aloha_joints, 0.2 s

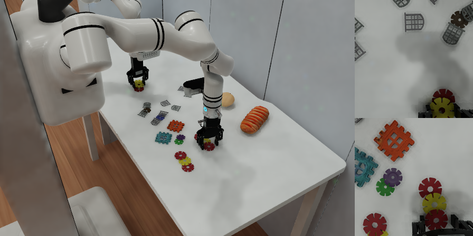R joints 81 97 -21 44 -42 41 -53, 375 -177 14, 1 0 -100, 99 -17 1, 49. L joints -54 -80 163 67 91 50 -129, 326 261 18, 0 0 -100, -100 1 0, 41. Camera -185 -890 909, 39 65 -65, 86 -52 0
[-0.947, -1.397, 2.850, 1.175, 1.588, 0.874, -2.253, 0.65, 1.422, 1.686, -0.362, 0.772, -0.727, 0.712, -0.922, 0.80]

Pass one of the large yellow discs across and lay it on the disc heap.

[-0.947, -1.397, 2.850, 1.175, 1.587, 0.874, -2.253, 0.52, 1.419, 1.684, -0.361, 0.773, -0.727, 0.712, -0.922, 0.76]
